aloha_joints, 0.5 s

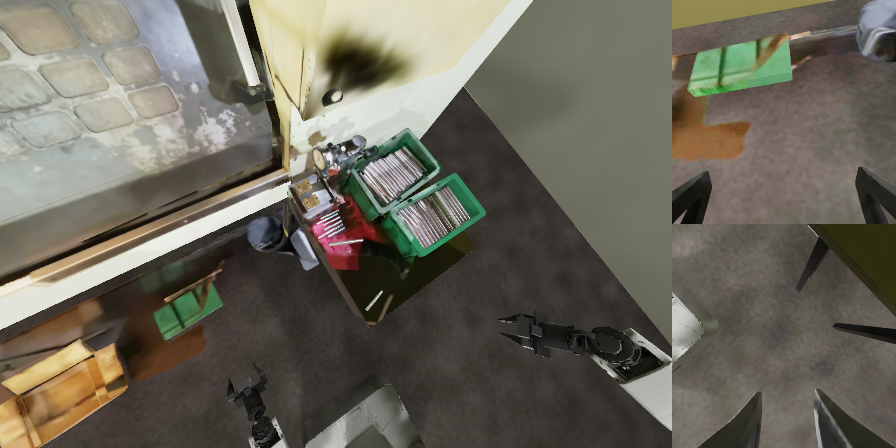R joints -14 -134 23 117 -77 -32 49, 423 -454 174, 21 23 -95, 74 -67 1, 32. L joints -5 8 1 -96 -1 38 -1, 606 300 -295, 80 11 -59, 2 -99 -16, 89. Torso joints -616. Base. Head 0 22. Camera 771 44 788, 18 -31 -93, -46 -87 20
[-0.088, 0.133, 0.019, -1.679, -0.016, 0.659, -0.021, 0.99, -0.242, -2.338, 0.403, 2.034, -1.348, -0.566, 0.860, 0.36, -0.616, 0.000, 0.000, 0.000, 0.000, 0.389]

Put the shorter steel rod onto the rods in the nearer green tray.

[-0.088, 0.133, 0.019, -1.679, -0.016, 0.659, -0.021, 0.99, -0.243, -2.338, 0.403, 2.034, -1.348, -0.566, 0.860, 0.35, -0.616, 0.024, 0.005, 0.048, 0.000, 0.389]
